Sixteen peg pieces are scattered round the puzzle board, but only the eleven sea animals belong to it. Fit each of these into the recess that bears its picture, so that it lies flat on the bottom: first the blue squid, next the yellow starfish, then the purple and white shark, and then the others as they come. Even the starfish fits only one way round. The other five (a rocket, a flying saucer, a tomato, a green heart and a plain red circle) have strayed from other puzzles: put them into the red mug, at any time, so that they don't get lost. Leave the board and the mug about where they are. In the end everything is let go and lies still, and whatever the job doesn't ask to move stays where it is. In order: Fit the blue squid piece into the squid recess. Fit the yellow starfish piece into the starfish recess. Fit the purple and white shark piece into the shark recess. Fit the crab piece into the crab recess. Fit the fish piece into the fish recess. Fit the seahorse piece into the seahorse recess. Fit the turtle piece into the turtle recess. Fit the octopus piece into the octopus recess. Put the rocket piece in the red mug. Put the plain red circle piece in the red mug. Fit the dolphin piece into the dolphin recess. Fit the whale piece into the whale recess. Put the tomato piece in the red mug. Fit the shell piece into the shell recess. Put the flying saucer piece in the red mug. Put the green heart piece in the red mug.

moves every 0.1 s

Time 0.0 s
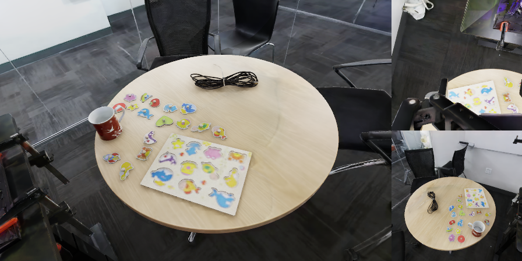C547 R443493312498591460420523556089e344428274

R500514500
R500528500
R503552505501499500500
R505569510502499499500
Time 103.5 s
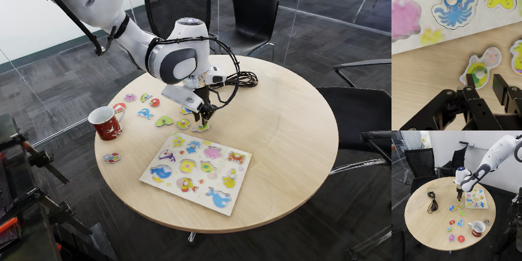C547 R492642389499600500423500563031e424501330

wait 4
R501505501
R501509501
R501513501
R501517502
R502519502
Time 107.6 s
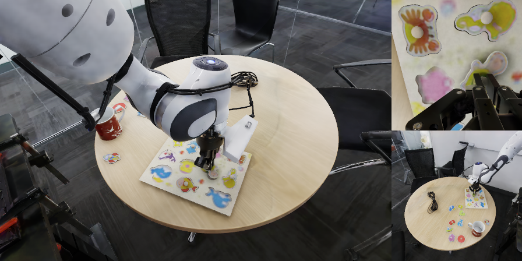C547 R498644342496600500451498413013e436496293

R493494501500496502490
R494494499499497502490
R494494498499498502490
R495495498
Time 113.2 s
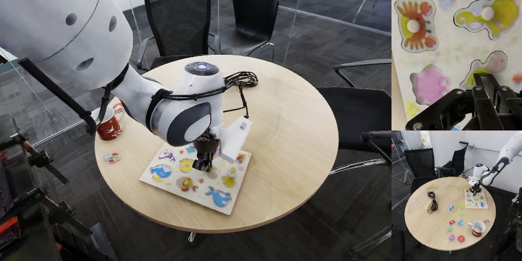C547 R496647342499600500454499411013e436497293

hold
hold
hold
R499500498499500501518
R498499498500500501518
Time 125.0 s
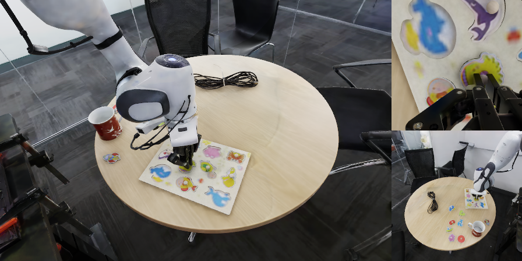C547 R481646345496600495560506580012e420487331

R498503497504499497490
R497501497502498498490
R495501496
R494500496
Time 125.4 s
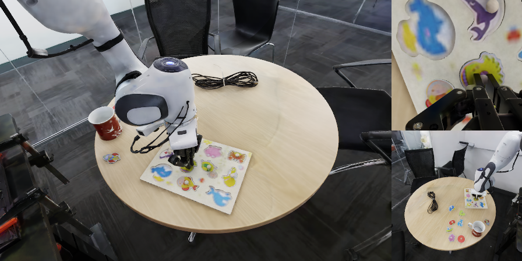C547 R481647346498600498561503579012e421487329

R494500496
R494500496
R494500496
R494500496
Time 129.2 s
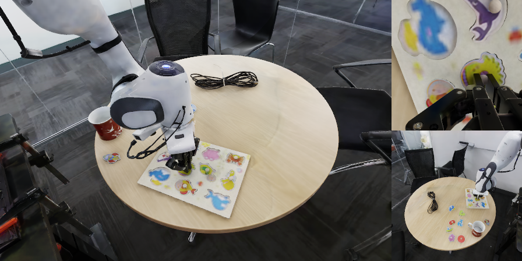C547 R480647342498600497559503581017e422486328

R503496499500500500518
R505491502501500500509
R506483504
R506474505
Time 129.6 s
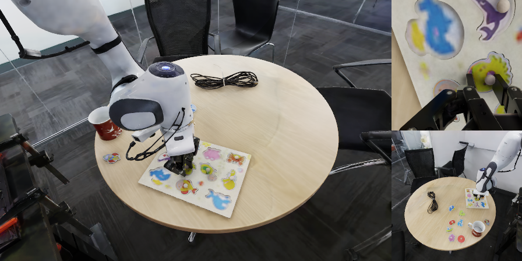C547 R479647341498600497559504581030e422485328

R505467505
R505461505
R503466506501499499500
R501473506500497499500
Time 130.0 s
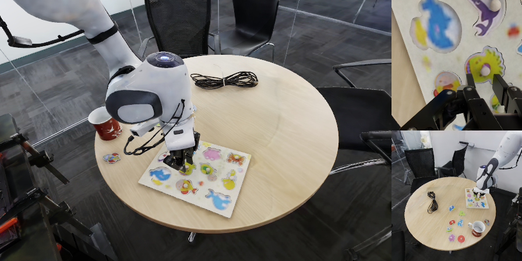C547 R480641341498600498559503580030e421481327

R487480509500485499500
R475486512500473500500
R457488518500456499500
R446488523501444498500
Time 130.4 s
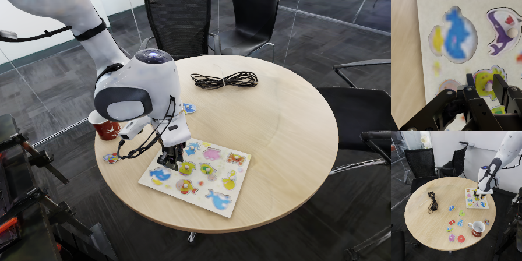C547 R473640342496600497540504591030e419478327

R437487525502436497500
R434485526503432498500
R433484525503430498500
R434483525503429498500
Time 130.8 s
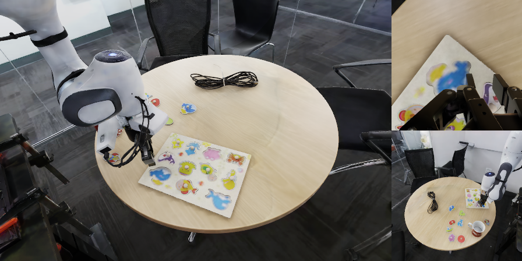C547 R449641348497600497466502594030e416474328

R435485525503429498500
R435488526503429498500
R436493526503430498500
R438497525503430498500
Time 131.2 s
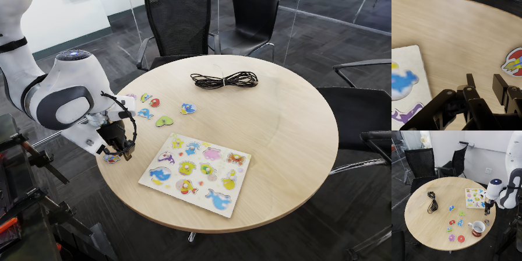C547 R427640354497600498412499547030e410472334

R448500523503438497500
R456502522503445497500
R475503517503462497500
R489503514503476498500
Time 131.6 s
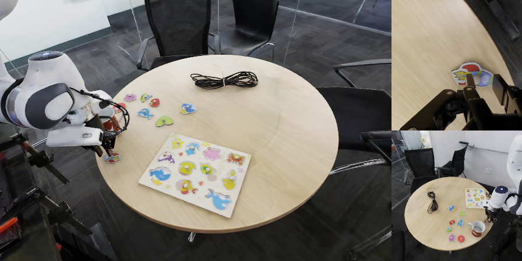C547 R411641357498600497400498498030e401473343

R502501511503488498500
R508499510503494498500
R510498510504496497500
R509498511504497498500
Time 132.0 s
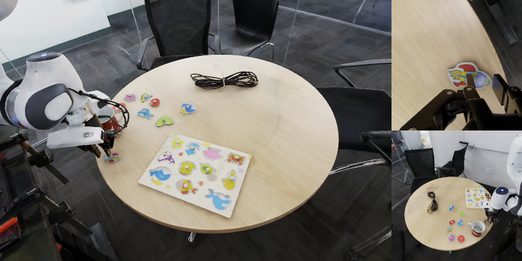C547 R410642357498600497400498491030e400473344

R508499511503498498500
R507499511503498498500
R507499510503499498500
R506500509
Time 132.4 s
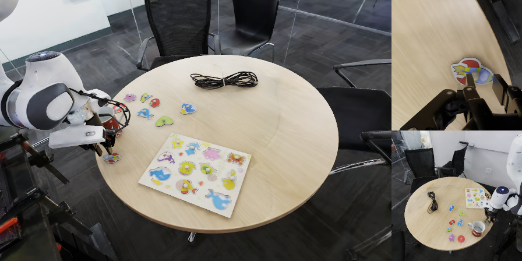C547 R411641358499600499401499489030e400473344

R503501506
R501502504
R500502502
hold
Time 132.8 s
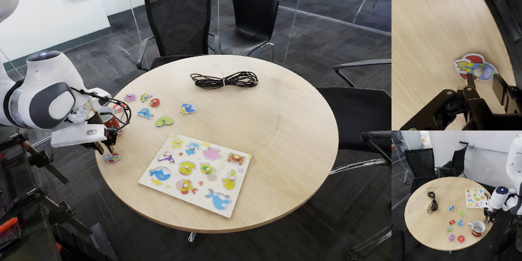C547 R412641360500600500401500489030e400474345

hold
hold
hold
hold
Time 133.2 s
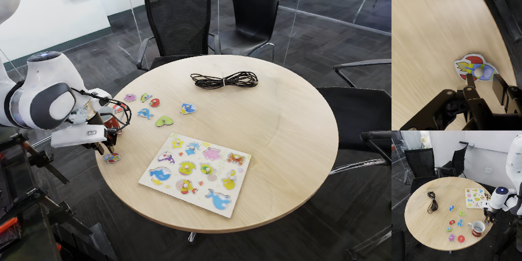C547 R412642360500600500401500489030e400474345

hold
R500503500
R500508500
R500512500
R500516500
R500516500
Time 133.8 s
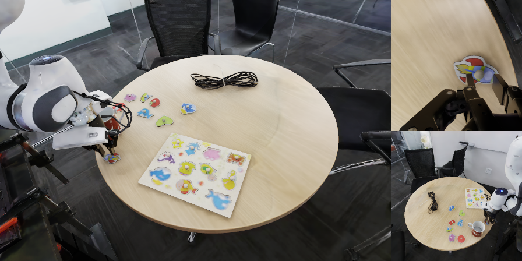C547 R412644360500600500401500489030e400476346

R501514500
R501510501
R501507501
R501504501
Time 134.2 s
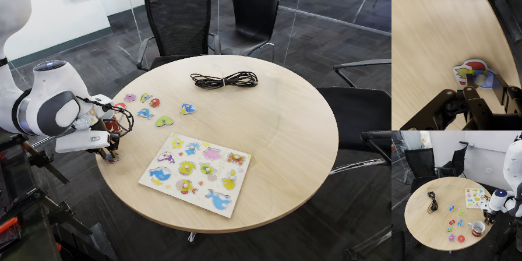C547 R412647359500600500401500489030e401479347

R501502501
hold
hold
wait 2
R500501499499500500470
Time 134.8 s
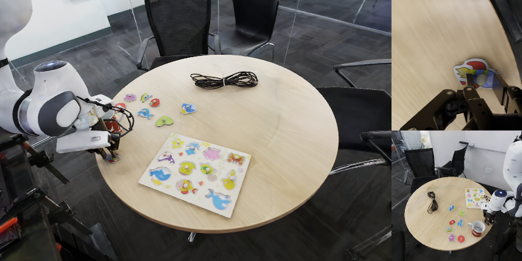C547 R412647360500600500401500489028e401480347

R500501499499500500470
R500500499500500500474
R500500499500500500484
R500498499500500500487
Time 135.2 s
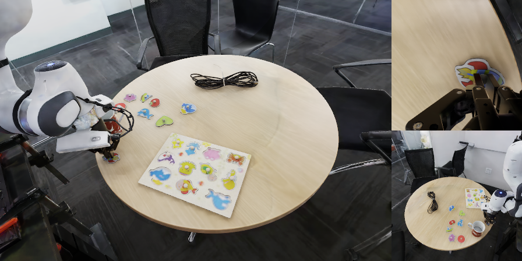C547 R412647360500600500401500490013e400479347

R500495499500500500487
R500484500500500500487
R500472500
R500457499
R498443497
R496434494
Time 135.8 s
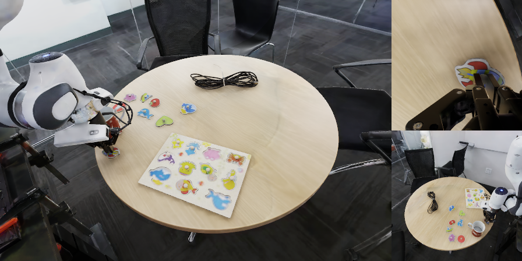C547 R413641362501600502400502490013e399473345

R495429491
R492432494498499502490
R490435497498499502490
R485449517498498502490
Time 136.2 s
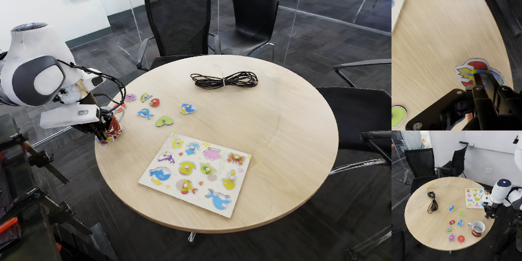C547 R413625364501600501400502491013e396459337

R480461535
R475474556
R473484570
R479494567
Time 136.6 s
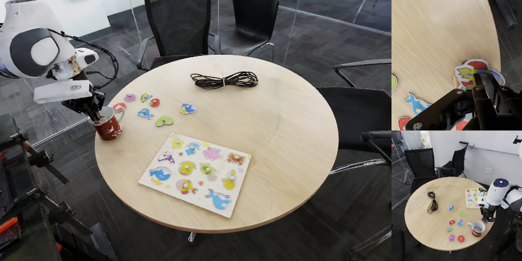C547 R406618380500600501401500489013e391453335

R483500559
R491508536
R497513518
R501512505
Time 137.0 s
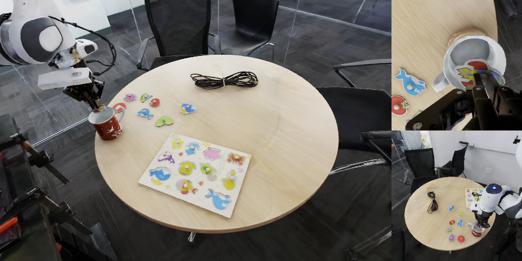C547 R402619392501600501401501489013e388456339

R503508500
R503503499
R503500499
R503498499
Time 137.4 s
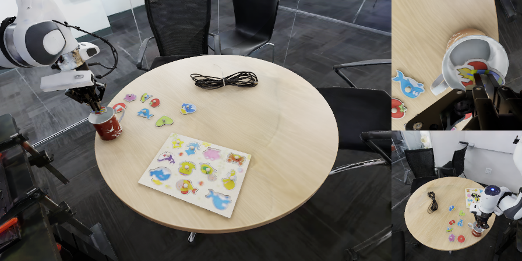C547 R402621393500600501401500489013e389458340

R503498499
R503498498
R502498498
R501499498
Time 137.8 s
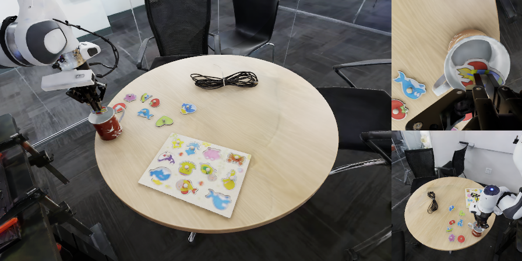C547 R402620392500600500401500489013e389458340

hold
hold
R499498500
R498498500
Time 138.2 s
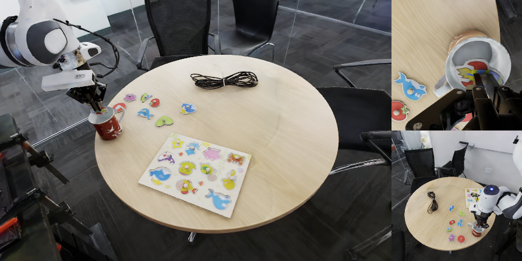C547 R403621392500600499401500490013e389458340

R499498500
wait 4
R502500501
R504502503
R504506503
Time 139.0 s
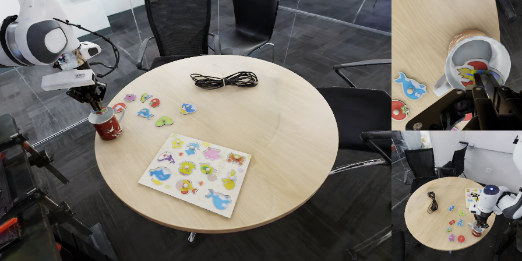C547 R403620392500600499401500490013e389457340

R504510503
R503517502
R502523502
R502529502
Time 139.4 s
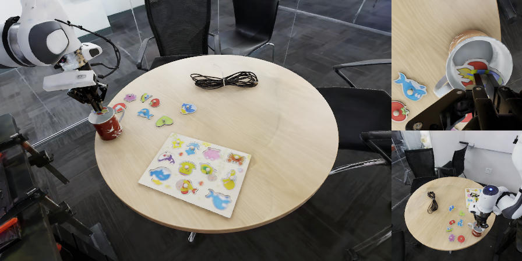C547 R403622392500600499401500490013e390459341

R503532502
R503533503
R503533505
R503531506
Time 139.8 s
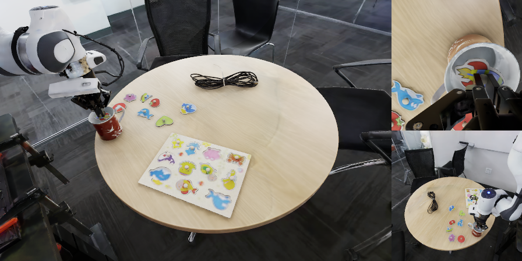C547 R403627391499600497401499490013e392463343

R502528506503500499490
R501524504503500499490
R500520501503500498490
R501515501
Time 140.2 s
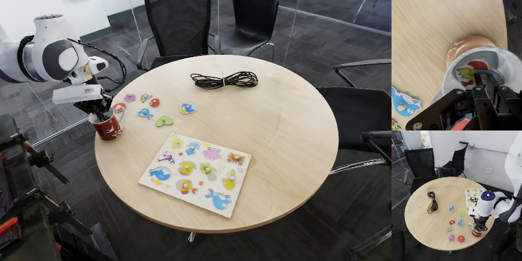C547 R403632391498600498401498490013e393467346

R501512502
R501509503
R501508503
R502508503
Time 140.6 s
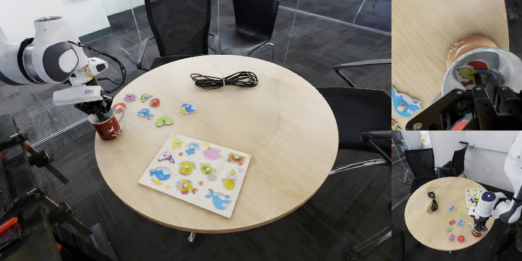C547 R403633391499600499401499490012e392468347

R501508502
R500507501
R500504501
R501502501
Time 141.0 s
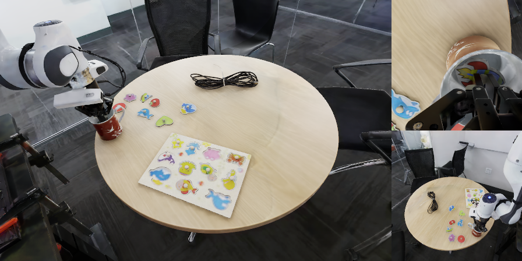C547 R403635391500600500401500490012e391470348

hold
R501499501
hold
hold
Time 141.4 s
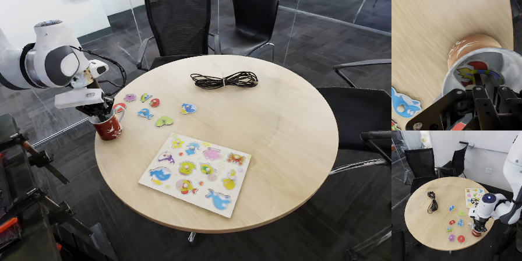C547 R403635392501600500401501490012e391470348

hold
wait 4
R499499499499500501514
R499498499499500501508
R499497499499500501508
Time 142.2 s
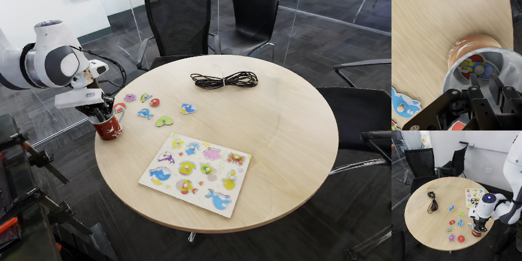C547 R403635392500600500401501490021e391470348

R499495499
R500491499
R500486498
R501470498499500500510
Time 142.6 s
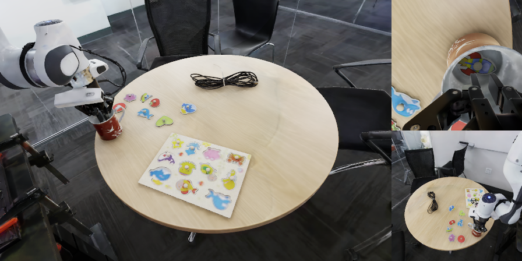C547 R403635393500600501401500490022e391469348

R501456497499500500510
R499449499499501500507
R498448500
R497461516498507501500
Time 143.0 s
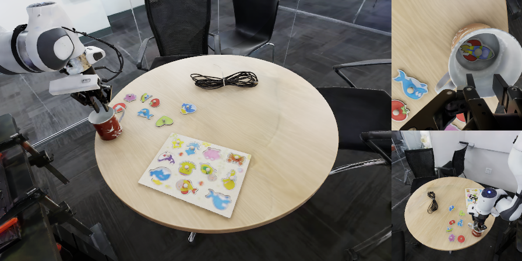C547 R404625395501600501400501490030e390462344

R497475531498512501500
R496496552499518501500
R497513570499521501500
R497536575499522501500
